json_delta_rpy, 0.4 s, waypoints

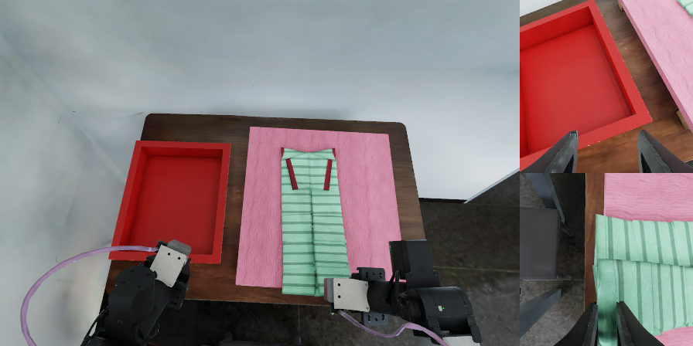R 182 -141 228, 12 53 -84, 99 3 16, 11. L 220 209 244, 75 -14 -65, -29 -95 -14, 39. Camera 101 24 951, 43 3 -90, 7 -100 0

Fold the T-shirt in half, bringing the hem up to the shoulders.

{"right": {"position": {"x": -6.9, "y": 0.9, "z": 62.2}, "rotation": {"roll": 1.0, "pitch": -18.0, "yaw": -0.5}, "grip": 0.00}, "left": {"position": {"x": 0.1, "y": 0.0, "z": 0.2}, "grip": 0.45}}
